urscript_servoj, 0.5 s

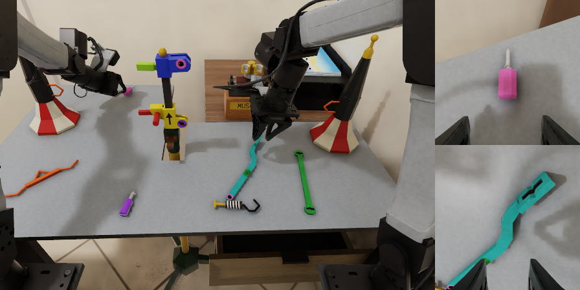R joints 23 109 80 -57 -11 11, 326 -135 68, -1 21 -98, 21 -96 -21, 33. L joints 4 131 89 -1 17 15, 590 298 41, 72 -25 -65, -33 -94 0, 54. Camera -166 -14 465, 75 -2 -66, -1 -100 3
servoj([0.4020, 1.9047, 1.4031, -0.9959, -0.1954, 0.1961]) # right
rq_move(171) # right
servoj([0.0622, 2.2897, 1.5589, -0.0159, 0.3021, 0.2678]) # left
rq_move(115) # left

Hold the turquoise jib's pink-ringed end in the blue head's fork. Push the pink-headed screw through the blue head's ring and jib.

servoj([0.4328, 1.9516, 1.3350, -0.8819, -0.1990, 0.2131]) # right
rq_move(168) # right
servoj([0.0448, 2.4113, 1.6906, -0.0380, 0.3123, 0.2758]) # left
rq_move(113) # left
